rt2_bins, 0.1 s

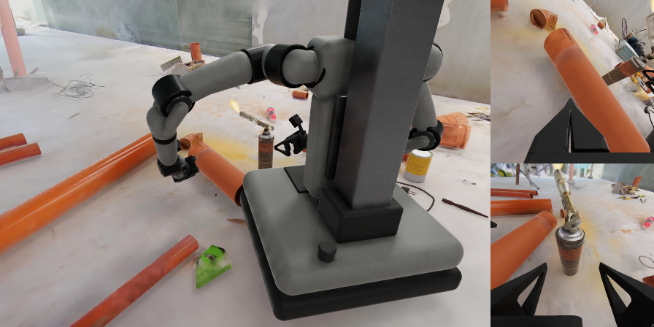R 414 24 156, 70 62 -35, 67 -75 2, 89. L 354 390 113, 76 -45 -47, -21 -86 47, 0. Camera -735 398 739, 86 -16 -49, -19 -98 -1

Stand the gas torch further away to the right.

0 135 133 125 128 128 128 2 128 128 128 128 128 128 255
